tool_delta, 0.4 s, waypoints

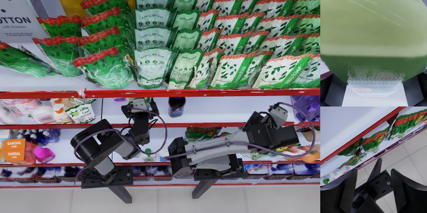R 346 985 343, 27 74 61, 85 12 -52, 59. L -77 1054 512, -7 1 100, 99 -12 8, 83. Camera 1178, 0 91 42, 100 0 0

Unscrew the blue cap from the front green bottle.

R459452549489484549499 L520562373473497483460
